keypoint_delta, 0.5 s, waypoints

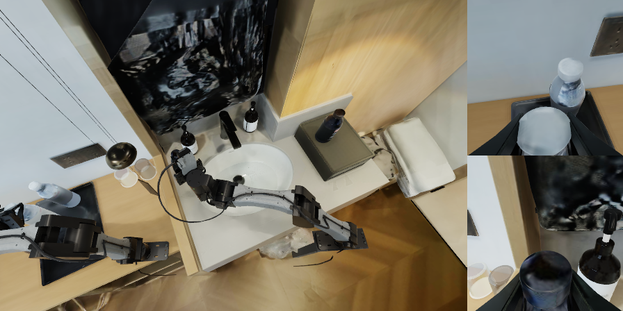R -202 730 377, -62 10 78, 79 4 62, 35. L -718 737 192, -28 51 82, 95 4 30, 36. Camera 889, 0 89 46, 100 0 0

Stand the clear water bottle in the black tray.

R501506496536501528482498484 L493539490474500491541505513
